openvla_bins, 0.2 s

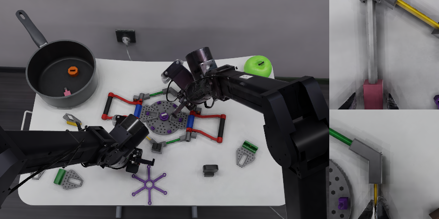R 57 -31 924, -31 15 94, 67 -67 33, 3. L -109 132 845, 3 22 97, 98 21 -8, 28. Camera 841, 2 -42 -91

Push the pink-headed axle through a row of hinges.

128 128 128 128 128 129 0 126 136 125 128 128 130 85
